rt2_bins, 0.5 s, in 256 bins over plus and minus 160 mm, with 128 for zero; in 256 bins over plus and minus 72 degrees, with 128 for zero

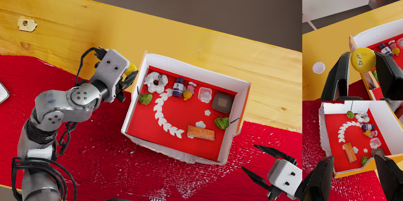R 239 -203 197, 32 78 -54, 95 -29 15, 48. L 368 112 186, 74 -35 -57, -43 -90 0, 30. Camera 162 3 857, 21 6 -98, 26 -96 0

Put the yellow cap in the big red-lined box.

0 128 128 128 128 128 128 104 115 37 79 129 129 81 255
